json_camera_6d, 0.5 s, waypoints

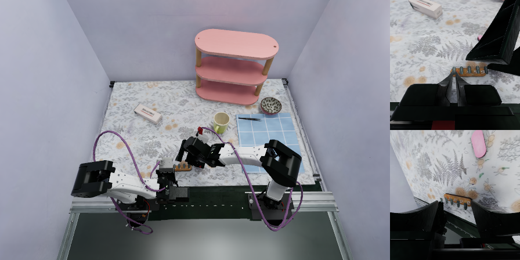R -48 148 951, -48 4 88, 83 34 44, 88. L -123 185 939, -1 -62 79, 100 -2 0, 6. Camera 949, -1 -51 -86
{"right": {"position": [-0.048, 0.148, 0.951], "rotation": [0.277, -0.940, 0.200, 0.832, 0.339, 0.440], "gripper": 0.088}, "left": {"position": [-0.123, 0.185, 0.939], "rotation": [-0.020, -0.787, -0.616, 1.000, -0.023, -0.002], "gripper": 0.006}}

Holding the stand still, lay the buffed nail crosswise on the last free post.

{"right": {"position": [-0.050, 0.150, 0.949], "rotation": [0.263, -0.940, 0.219, 0.827, 0.336, 0.451], "gripper": 0.088}, "left": {"position": [-0.125, 0.181, 0.938], "rotation": [-0.011, -0.780, -0.626, 1.000, -0.027, 0.016], "gripper": 0.002}}
